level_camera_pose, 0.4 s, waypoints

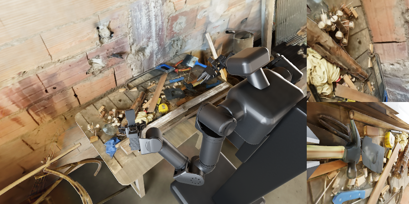R 342 1142 1047, -70 59 -41, -51 0 86, 29. L -120 1020 619, -17 60 78, 98 0 21, 107. Camera 1175, 0 80 60, 100 0 0
R586786512430559459449500586029 L470755405483560578598500521107

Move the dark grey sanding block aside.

R585779511431559458448500585054
